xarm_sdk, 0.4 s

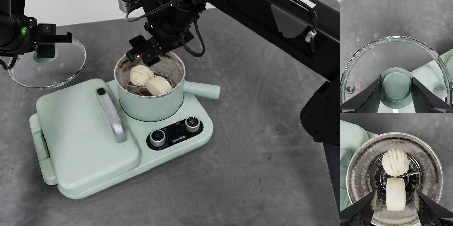R 428 -22 197, 34 23 -91, 55 -84 0, 44. L 461 195 225, 61 -14 -78, -23 -97 0, 30. Camera -41 33 620, 60 -11 -79, -18 -98 0
right.set_servo_cartesian([428.4, -22.3, 196.6, -179.8, -24.4, 33.1])
right.set_gripper_position(408)
left.set_servo_cartesian([460.9, 195.5, 224.7, 179.8, -38.9, -12.9])
left.set_gripper_position(280)

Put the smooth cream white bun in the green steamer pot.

right.set_servo_cartesian([404.2, -74.3, 203.1, -179.8, -24.1, 28.4])
right.set_gripper_position(405)
left.set_servo_cartesian([456.7, 140.8, 224.0, 180.1, -38.8, -19.0])
left.set_gripper_position(0)
